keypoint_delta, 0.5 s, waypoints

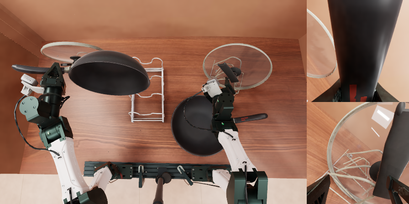R 268 830 274, 17 39 91, 75 -64 14, 74. L -379 604 266, -1 6 100, 36 -93 6, 28. Camera 1019, -5 98 22, 100 5 0

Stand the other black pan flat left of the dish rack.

R510497502538498506540484480 L453512490535596484563543477
